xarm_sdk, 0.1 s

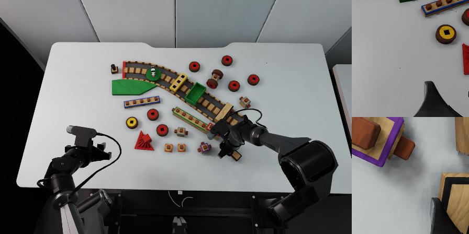R 234 -168 19, 0 0 -100, 71 -70 0, 31. L 198 315 167, 56 -7 -82, -14 -99 -1, 37. Camera -5 37 954, 37 1 -93, 2 -100 0
right.set_servo_cartesian([234.2, -168.1, 18.9, -179.8, -0.2, 45.5])
right.set_gripper_position(265)
left.set_servo_cartesian([198.3, 315.3, 167.5, -179.0, -34.5, -8.8])
left.set_gripper_position(318)

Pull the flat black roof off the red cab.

right.set_servo_cartesian([231.3, -171.9, 13.8, -179.8, 0.4, 45.7])
right.set_gripper_position(135)
left.set_servo_cartesian([197.1, 313.1, 172.4, -180.0, -35.1, -10.2])
left.set_gripper_position(324)
